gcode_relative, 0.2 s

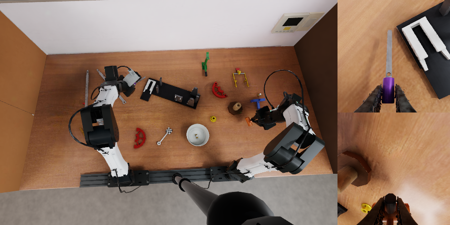R 256 -399 75, 18 24 -96, -90 -36 -26, 11. L 493 230 65, 49 -35 -79, -74 -65 -17, 12. Camera 29 56 949, 31 -2 -95, -5 -100 0

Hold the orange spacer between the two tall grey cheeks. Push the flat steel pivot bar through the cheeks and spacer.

T1 G91 G1 X38.8 Y26.1 Z28.3 A-3.3 B-10.5 C13.2 S0.0
T2 G91 G1 X-10.8 Y-36.9 Z40.9 A8.7 B-5.9 C5.0 S0.0
